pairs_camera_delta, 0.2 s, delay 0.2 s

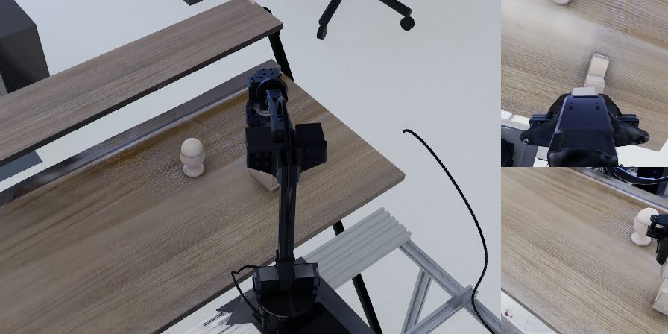R 29 -37 1278, 1 68 73, 57 -60 56, 30. Camera 1032, 0 -68 -73

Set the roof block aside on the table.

position x=-4 y=+52 z=-16 rotation rx=-0.7 ry=+4.6 rz=+5.2 grip=-7
